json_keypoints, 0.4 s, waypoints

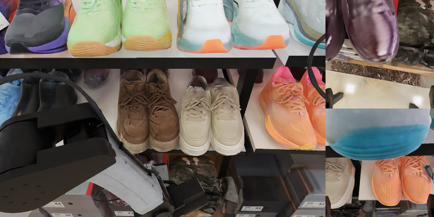R 274 -352 301, 83 1 -56, 0 -100 -1, 98. L 226 15 -90, 56 7 -82, 18 -98 3, 97. Camera -75 -16 546, 73 4 -68, 3 -100 -2
{"right": {"points": [174.1, -352.3, 367.4, 274.0, -292.4, 301.6, 273.7, -410.6, 299.9]}, "left": {"points": [159.0, 6.3, 8.9, 236.8, -42.4, -88.0, 215.9, 72.6, -92.1]}}

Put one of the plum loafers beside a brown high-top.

{"right": {"points": [174.0, -352.2, 367.4, 273.9, -292.4, 301.6, 273.6, -410.6, 299.8]}, "left": {"points": [222.8, 0.6, -83.8, 319.4, -31.2, -170.6, 282.0, 80.5, -173.2]}}
